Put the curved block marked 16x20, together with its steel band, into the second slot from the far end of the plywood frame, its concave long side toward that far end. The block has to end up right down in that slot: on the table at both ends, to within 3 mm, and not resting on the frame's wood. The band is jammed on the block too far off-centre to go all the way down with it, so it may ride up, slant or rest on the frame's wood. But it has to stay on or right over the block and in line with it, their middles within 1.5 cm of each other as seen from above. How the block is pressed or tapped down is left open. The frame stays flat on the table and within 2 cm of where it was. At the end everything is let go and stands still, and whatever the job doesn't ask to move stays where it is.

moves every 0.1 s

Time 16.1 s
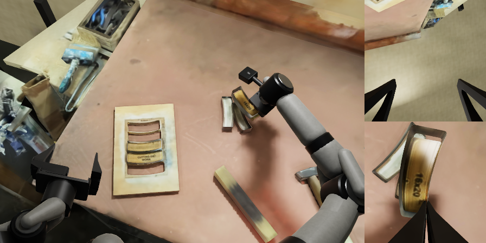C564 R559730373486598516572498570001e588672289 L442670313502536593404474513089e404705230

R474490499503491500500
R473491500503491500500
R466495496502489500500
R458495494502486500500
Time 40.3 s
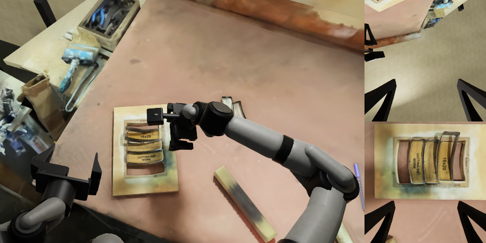C564 R492720344456590496491500600089e581671294 L442670313502536593404474513089e404705230

R500498501
R500498501
R500498501
R500498501
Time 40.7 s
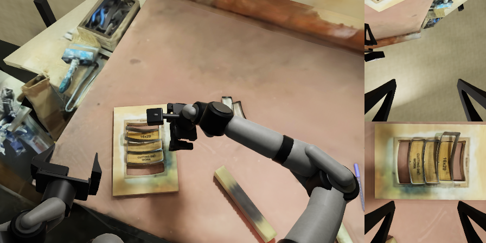C564 R492720344456590496491500600089e581671294 L442670313502536593404474513089e404705230

done
